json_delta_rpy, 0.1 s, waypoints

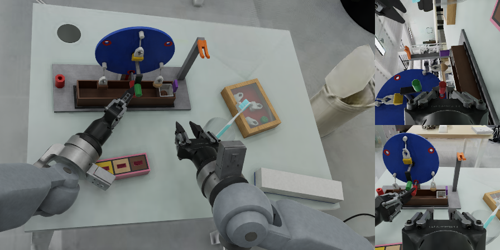R 499 -80 151, 81 3 -59, 4 -100 0, 30. L 616 15 87, 79 -60 -6, 0 10 -100, 15. Camera 161 195 880, 40 -33 -86, -13 -94 31

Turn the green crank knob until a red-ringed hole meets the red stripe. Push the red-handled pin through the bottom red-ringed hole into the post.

{"right": {"position": {"x": -0.4, "y": 0.4, "z": -0.2}, "rotation": {"roll": 0.0, "pitch": 0.4, "yaw": 0.1}}, "left": {"position": {"x": 4.4, "y": 3.7, "z": 0.0}, "rotation": {"roll": 0.4, "pitch": 0.2, "yaw": -0.2}, "grip": 0.00}}
